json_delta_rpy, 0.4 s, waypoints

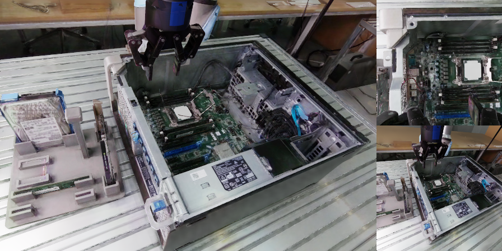R 366 -108 211, -11 5 -99, 2 100 4, 54. Camera 723 -266 494, -55 38 -74, 42 89 16

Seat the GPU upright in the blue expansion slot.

{"arm": {"position": {"x": 47.6, "y": -138.0, "z": -16.5}, "rotation": {"roll": 3.2, "pitch": -6.2, "yaw": -2.3}, "grip": 0.59}}
